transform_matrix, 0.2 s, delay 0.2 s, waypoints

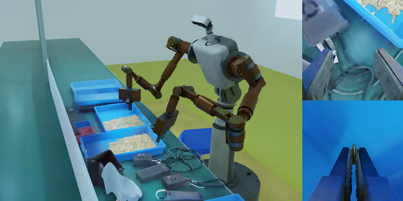R 396 -396 25, -1 0 -100, 77 -64 -1, 2. L 450 317 132, 20 -25 -95, -77 -64 1, 30. Camera 976 1612 848, -33 -88 -34, -94 35 0
right matrix: 0.642 0.767 -0.011 0.396 0.767 -0.642 0.000 -0.396 -0.007 -0.008 -1.000 0.025; gripper: 0.002
left matrix: 0.613 -0.765 0.197 0.450 -0.725 -0.643 -0.245 0.317 0.314 0.008 -0.949 0.132; gripper: 0.030

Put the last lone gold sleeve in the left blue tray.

right matrix: 0.635 0.772 -0.009 0.401 0.772 -0.635 0.001 -0.395 -0.005 -0.007 -1.000 0.040; gripper: 0.000
left matrix: 0.614 -0.764 0.199 0.449 -0.724 -0.646 -0.241 0.317 0.313 0.004 -0.950 0.132
